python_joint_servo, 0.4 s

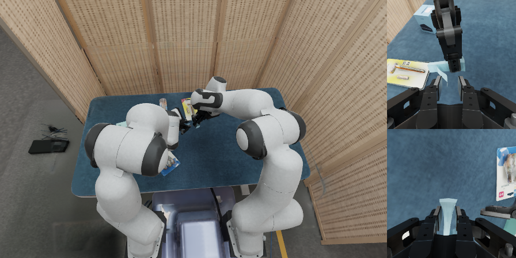R joints 4 24 14 -115 20 132 106, 543 -15 126, -16 31 -94, -51 79 35, 21. L joints -31 10 14 -138 -103 151 100, 519 44 149, 39 -60 -70, -90 -40 -16, 26. Camera -109 41 1140, 51 -3 -86, -1 -100 3
right.servo_j([0.078, 0.417, 0.244, -2.000, 0.342, 2.310, 1.850])
right.gripper.move(0.021)
left.servo_j([-0.547, 0.167, 0.237, -2.413, -1.789, 2.633, 1.745])
left.gripper.move(0.026)

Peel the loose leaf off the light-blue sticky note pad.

right.servo_j([0.079, 0.417, 0.244, -2.000, 0.342, 2.310, 1.850])
right.gripper.move(0.000)
left.servo_j([-0.545, 0.182, 0.235, -2.403, -1.799, 2.636, 1.751])
left.gripper.move(0.000)
